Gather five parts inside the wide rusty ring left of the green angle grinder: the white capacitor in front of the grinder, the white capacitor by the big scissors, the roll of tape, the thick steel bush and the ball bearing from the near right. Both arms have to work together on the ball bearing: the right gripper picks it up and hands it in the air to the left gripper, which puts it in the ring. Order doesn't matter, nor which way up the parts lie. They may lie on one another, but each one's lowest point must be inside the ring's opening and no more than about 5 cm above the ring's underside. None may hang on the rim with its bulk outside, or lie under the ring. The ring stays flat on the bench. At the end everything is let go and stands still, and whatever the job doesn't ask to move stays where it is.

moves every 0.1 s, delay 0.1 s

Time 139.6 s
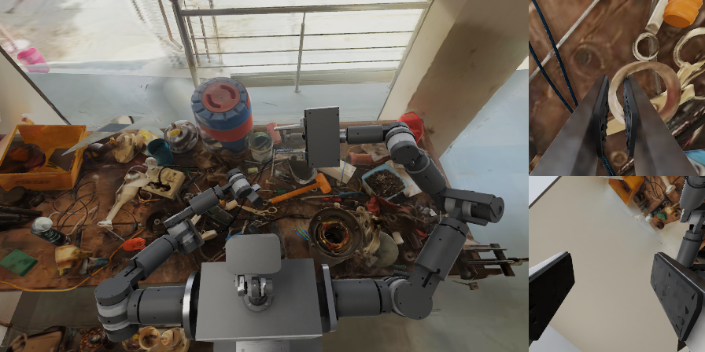C558 R504651376402517509508575434056e626678340 L480793404519597516564500423009e415728348

L500494500
hold
hold
hold
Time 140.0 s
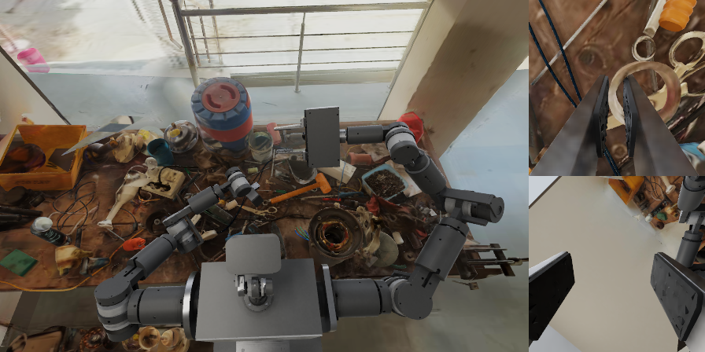C558 R504651376402517509508575434056e626678340 L480792404519597516564500423009e414727348

hold
L496499498498499500492e497500501
L485497493495497499492e489503502
L470492488491494498492e477507503
L456487483488492498492e468508503
L445481479486491499492e462508502
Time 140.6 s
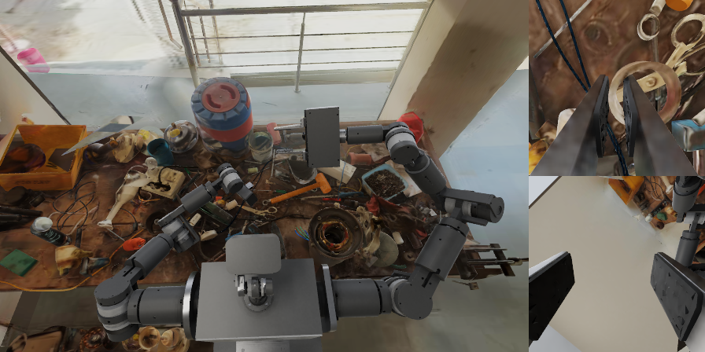C558 R504651376402517509508575434056e626678340 L469788399521598506570489429009e405729349

L437476476487491499492e458508500
L431471474489492500492e453508497
L428471474491494501492e455505495
L431471475493495502492e459503493
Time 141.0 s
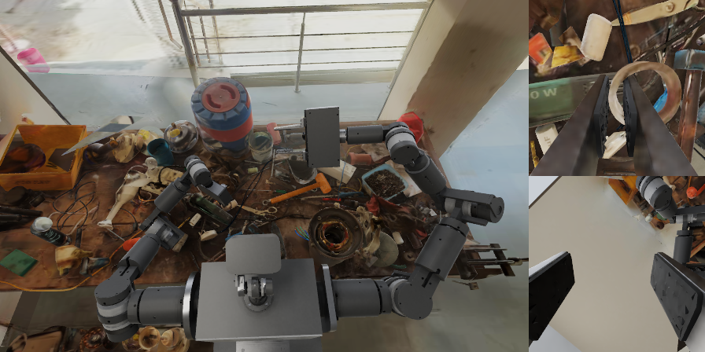C558 R504651376402517509508575434056e626678340 L440776388522597492578478441009e388732348

L440476478496496503492e466501493
L453481482498497503492e473500493
L471489489e484500496
L489497496e494500498
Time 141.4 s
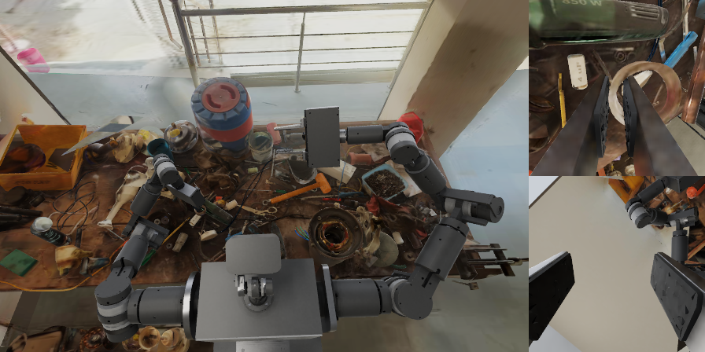C558 R504651376402517509508575434056e626678340 L419768379518598488582479446009e376733345

hold
hold
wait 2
L491507502501497500492e493506495
L465525505502490500492e475521480
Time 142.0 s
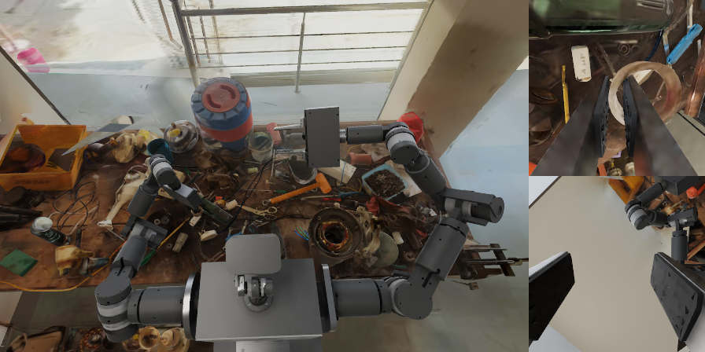C558 R504651376402517509508575434056e626678340 L418769379519598489582478447009e371736341

L432544504505482501492e455534461
L407549498508479505492e445535445
L394543491509480511492e445525439
L404528486508485513492e455512446
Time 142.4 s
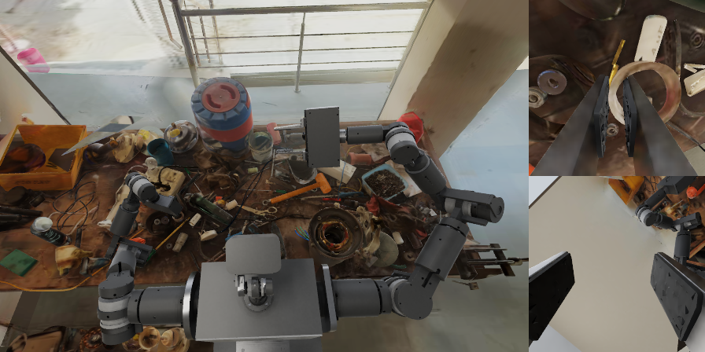C558 R504651376402517509508575434056e626678340 L382787378512599504595490470009e356745325

L438512489505492510492e472503465
L476505494501497504492e490500487
L496501499
hold
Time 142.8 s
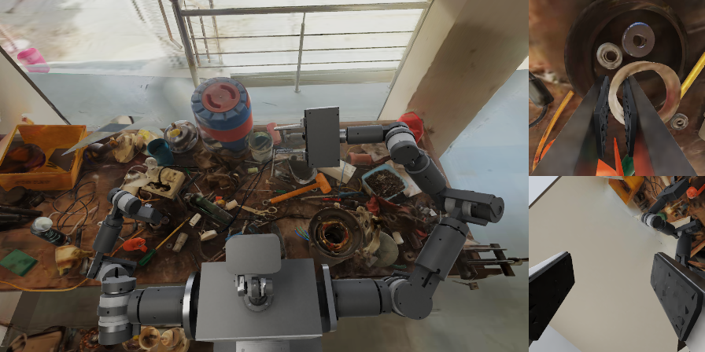C558 R504651376402517509508575434056e626678340 L366790375503600509597499477009e346748313

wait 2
L500506499501500500492
L500512499
L500514498501499500492
L500514498502499500492
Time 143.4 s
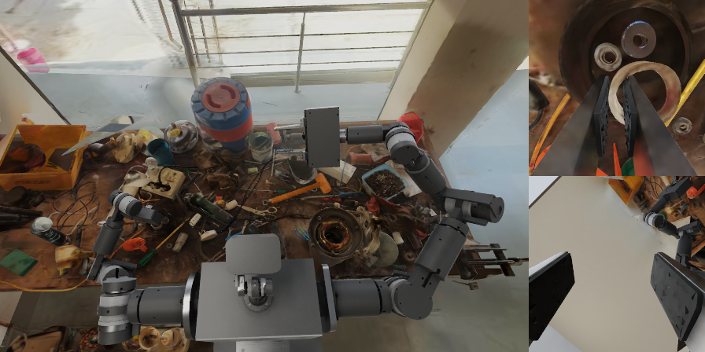C558 R504651376402517509508575434056e626678340 L366794375503599510597499477009e346749311

L500514499
L500513499501500500492
L500510498
L500509497
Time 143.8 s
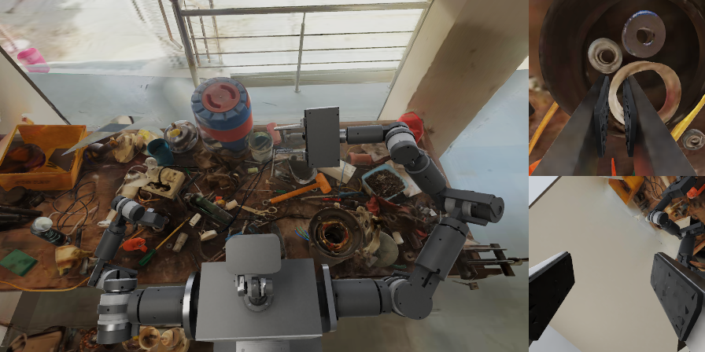C558 R504651376402517509508575434056e626678340 L366799374503599512597500477009e347752307

L500508498
L500507498e506507496
L500504499500500500514e505506497
L500501499500500500507
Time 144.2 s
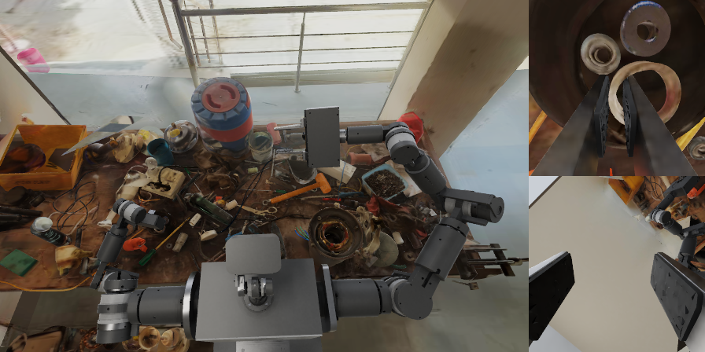C558 R504651376402517509508575434056e626678340 L367802374504599513597499477016e348754306

hold
hold
hold
hold
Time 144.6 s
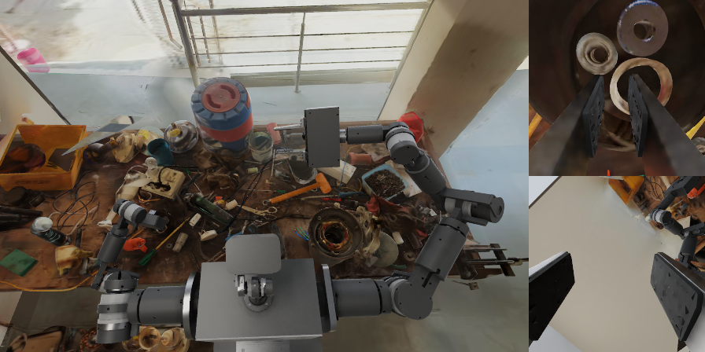C558 R504651376402517509508575434056e626678340 L367802374504599513597499477016e348754306

hold
L500494500
L500488500
L500487500
L500489501
L500490500
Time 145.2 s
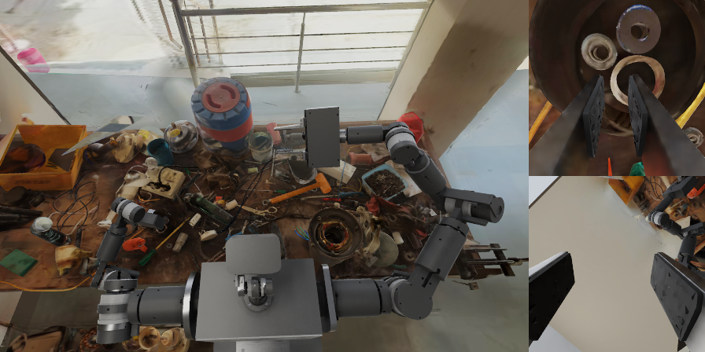C558 R504651376402517509508575434056e626678340 L367797374504599513597499477016e348753307

L500488499
L500486498500500500526
L499486499500500500526e504500506
L499489499500500500507e505501505
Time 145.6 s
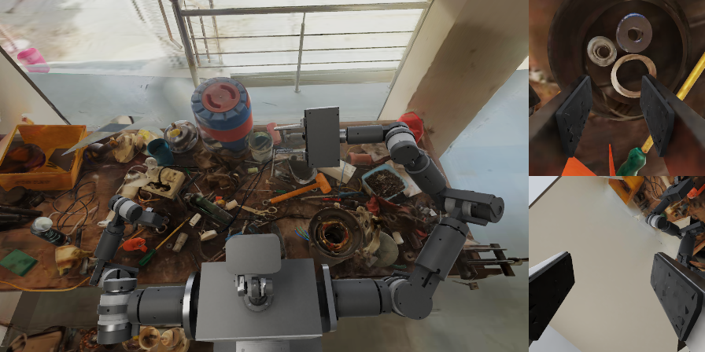C558 R504651376402517509508575434056e626678340 L366792373503599512597500477042e348752309

L500495500
hold
hold
hold
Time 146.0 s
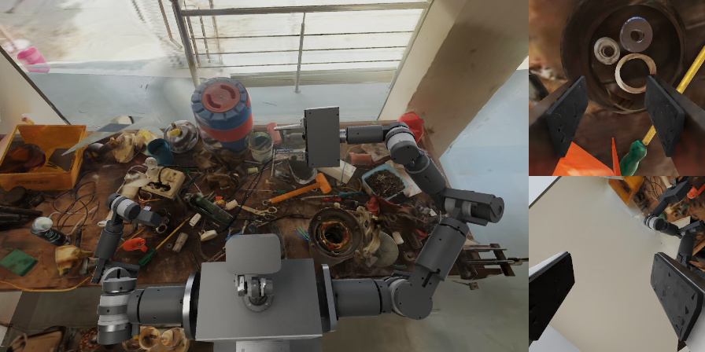C558 R504651376402517509508575434056e626678340 L366790373503599513597500477042e349752311

hold
L506501500500501500500e503501502
L522501503499504500500e509502510
L540500506498508500500e518502521
L554496507499511501500e526501528
L564491507500513502500e533499533
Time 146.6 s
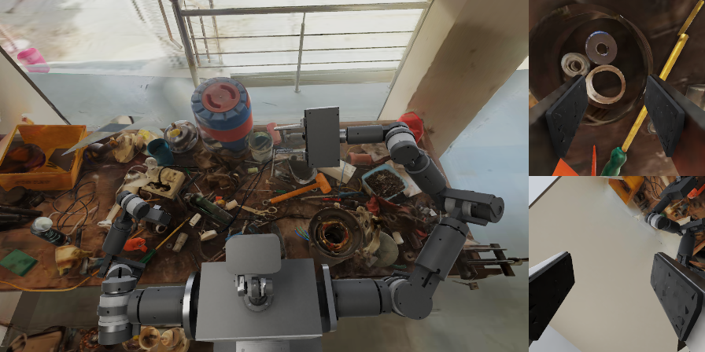C558 R504651376402517509508575434056e626678340 L382790375504599510594500467042e356752318

L565486507502514504500e536495535
L563482506504515505500e537492533
L553480504505514505500e534490528
L540482503505510504500e527490521
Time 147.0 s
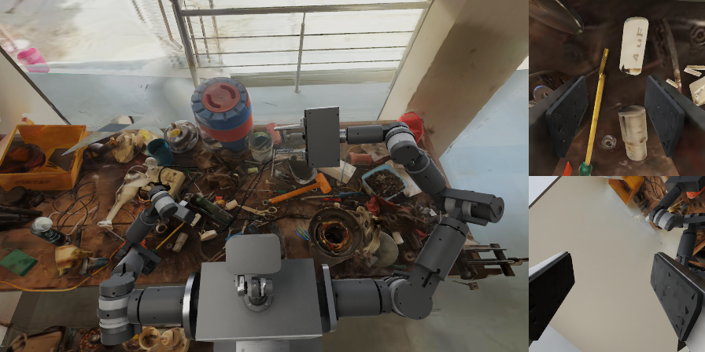C558 R504651376402517509508575434056e626678340 L408783378500599514585507448042e369750331

L524489502503506503500e516493513
L509496501e507497505
hold
hold
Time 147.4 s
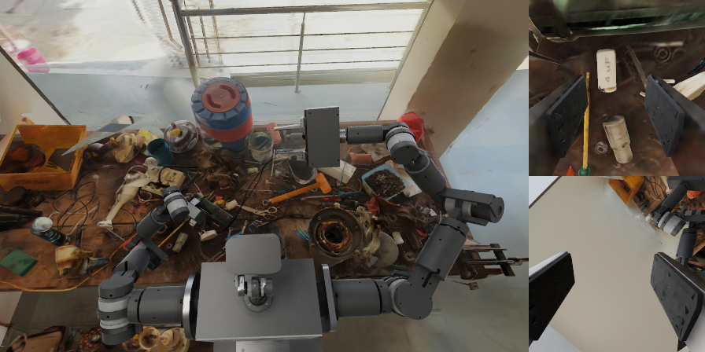C558 R504651376402517509508575434056e626678340 L415780379499599517582511444042e374748336

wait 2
L499505503501500500500
L498510505503500500500
L497512505503500501500
L497513506502500501500
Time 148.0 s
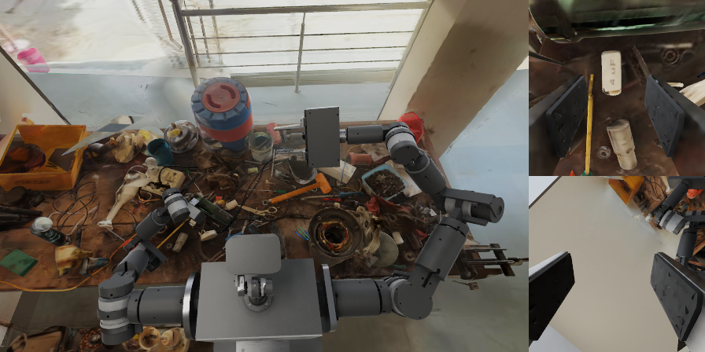C558 R504651376402517509508575434056e626678340 L413783380497598520582514444042e373749334

L497512506503500500500
L498509504
L498510504502500501500
L498512506503501501500
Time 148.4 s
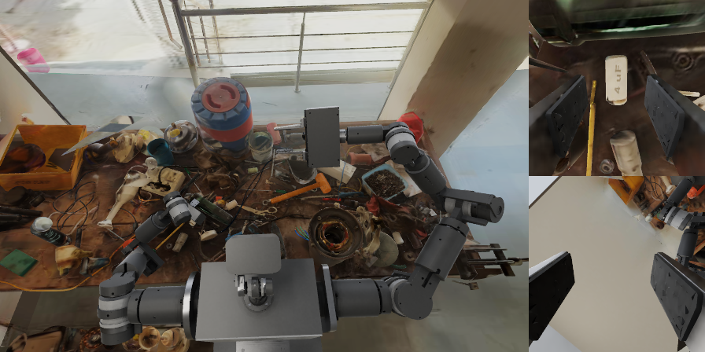C558 R504651376402517509508575434056e626678340 L413788383497597524582516445042e371751331

L497512506503501500500
L497512505503500500500
L497513505503500501500
L498510504
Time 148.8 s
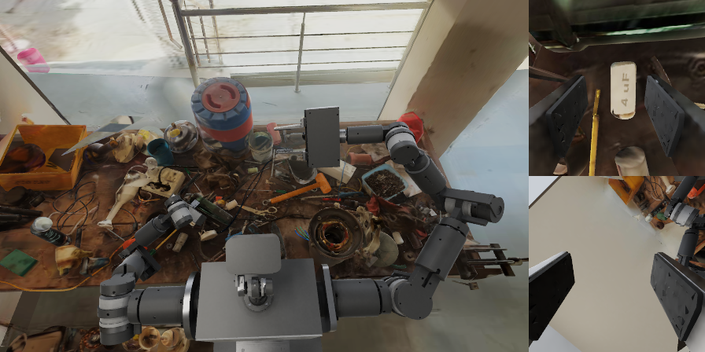C558 R504651376402517509508575434056e626678340 L411793385496596528581519445042e369753329

L499510502
L500512501
L500515500
L500514500
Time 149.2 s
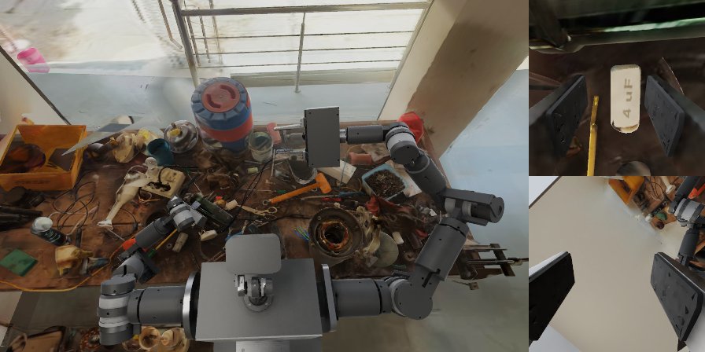C558 R504651376402517509508575434056e626678340 L411798386496596528581520445042e368755326

L500512499
L500509500
L500508500
L500504500500500500460
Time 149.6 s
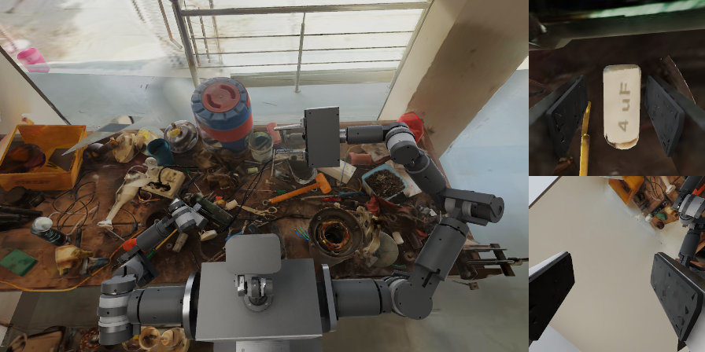C558 R504651376402517509508575434056e626678340 L411802386496596528581520445042e367756325

L499501500500500500460
L500500500500500500474
L500500500500500500474
L500500500500500500474
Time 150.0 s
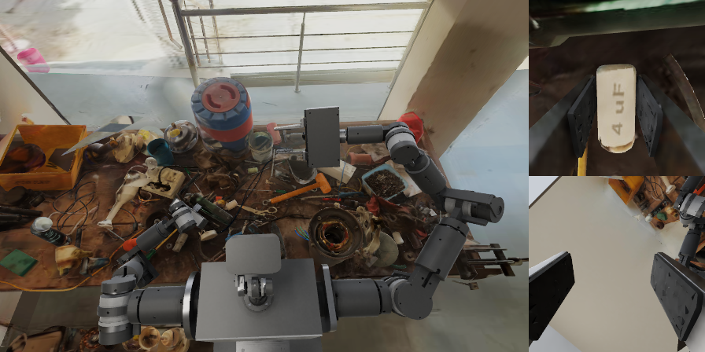C558 R504651376402517509508575434056e626678340 L411803386496596528581520445027e367756325

L500494500
L500488500
L500486500
L500490500
L501491498e506500503
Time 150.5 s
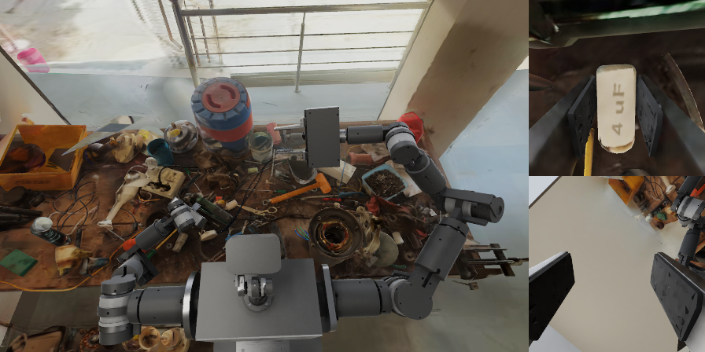C558 R504651376402517509508575434056e626678340 L411799385496596528581520445027e368755326

L502488496498500500490e508499504
L503487495497500499490
L503487495497500499490
L502487495
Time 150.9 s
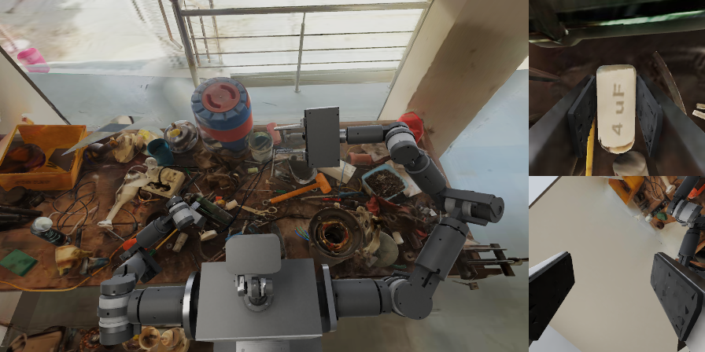C558 R504651376402517509508575434056e626678340 L411794384496597525581518444027e370754328

L502487495498499499490
L502490496
L502489497498500500490
L503488496497500500490
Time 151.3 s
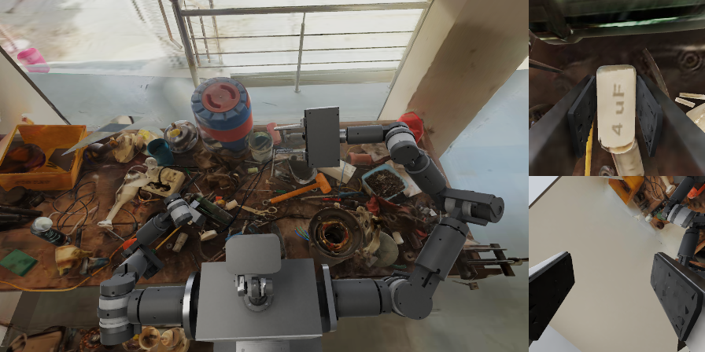C558 R504651376402517509508575434056e626678340 L412789382497597523582515444027e372753330

L503487495
L502487495498500499490
L503487495497500499490
L503487495
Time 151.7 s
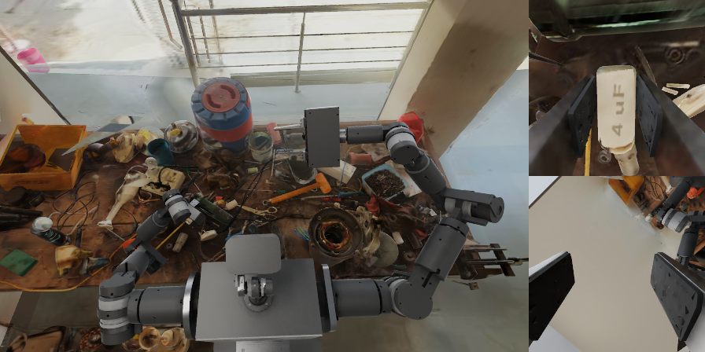C558 R504651376402517509508575434056e626678340 L413784380498598519582513444027e374750333

L502490496498499500490
L501496499
hold
hold
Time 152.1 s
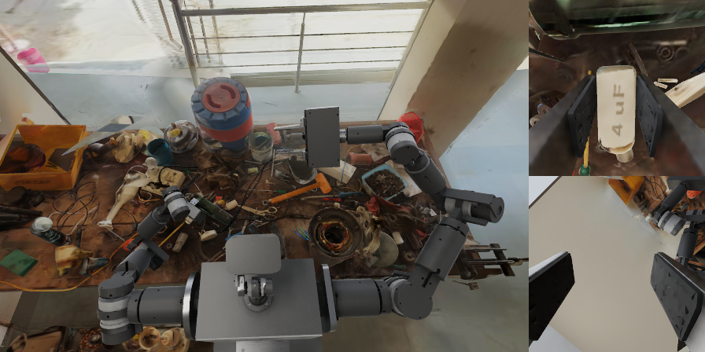C558 R504651376402517509508575434056e626678340 L414780379498599517582511444027e375749335

hold
L484503500498502500490e488499496
L451507499493504501490e466496489
L429506498491504500490e453491484
L444501498494503499490e462491486
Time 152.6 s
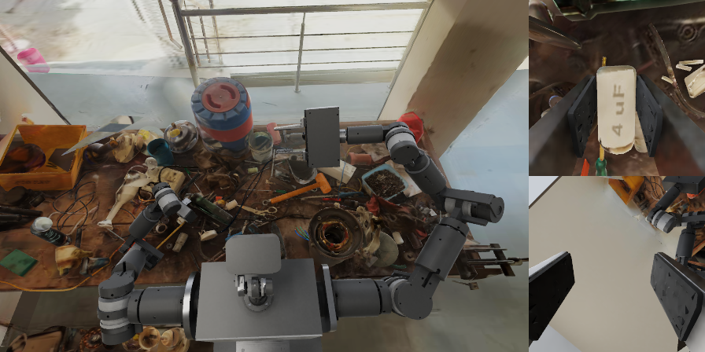C558 R504651376402517509508575434056e626678340 L397782378498600509579507439027e367747333

L475499499e483495494
L496500499
hold
hold
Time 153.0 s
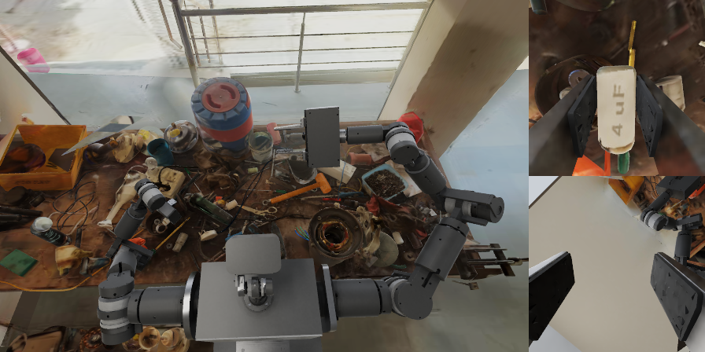C558 R504651376402517509508575434056e626678340 L390782377498600506579505439027e358745328

hold
L494503501500500499490e494499496
L478510505500500496490e479498485
L460514509502500493490e464495474
L448512511504500493490e459491467
L449506512506500494490e464488469
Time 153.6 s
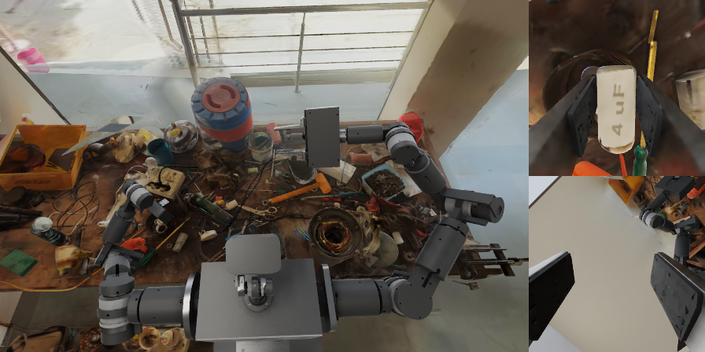C558 R504651376402517509508575434056e626678340 L376786381508599510578500437027e349744321

L465501509505499497490e477491479
L486500503e492496492
L497499501
hold
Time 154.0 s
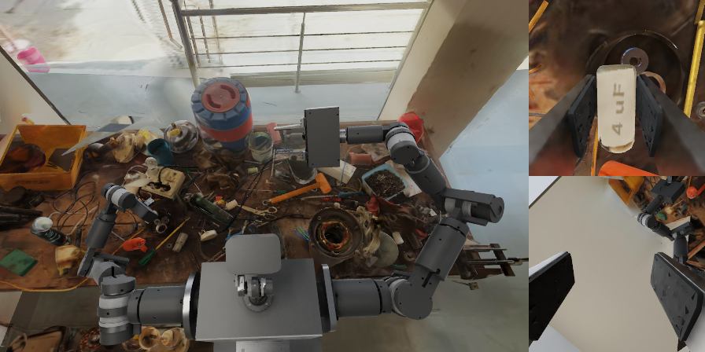C558 R504651376402517509508575434056e626678340 L366786383510599514578501438027e342741314

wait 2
L501506500
L501512500
L501514500501501499490
L501514500
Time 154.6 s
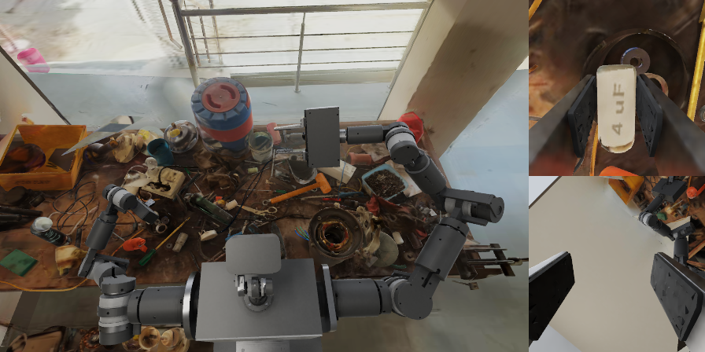C558 R504651376402517509508575434056e626678340 L367790383511598514578501437027e342743313

L501514500
L501514500
L501514500
L500508500
